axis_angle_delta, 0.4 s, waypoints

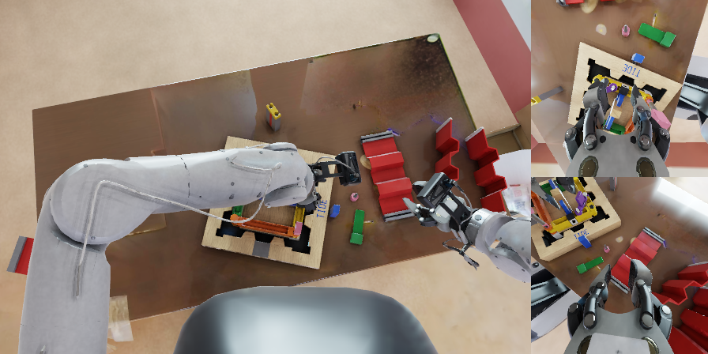R 412 -307 141, 53 60 -59, 77 -63 5, 31. L 416 -90 123, 13 -36 -92, -98 -21 -6, 37. Camera 190 16 1005, 28 1 -96, 4 -100 0

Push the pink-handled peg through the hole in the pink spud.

right position: 0.2 -5.3 4.3; rotation: 0.20 -0.59 0.78 9.0; gripper: 3.2
left position: -0.3 -7.7 -1.2; rotation: -0.33 -0.04 0.94 16.6; gripper: 3.7
